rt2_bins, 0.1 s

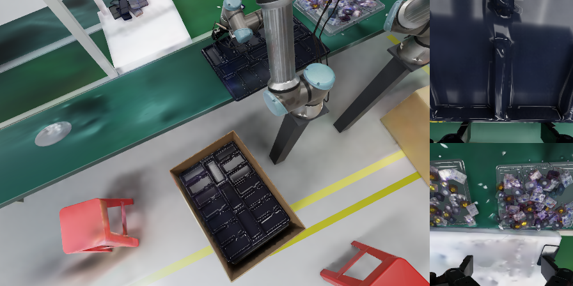R 372 -373 425, 48 -3 -88, 0 100 -3, 87. L 589 441 8, 42 2 -91, -5 100 0, 88. Camera -348 822 918, 38 -6 -92, -42 -90 -11

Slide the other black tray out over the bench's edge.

0 128 128 128 128 128 128 2 126 128 129 128 128 128 0
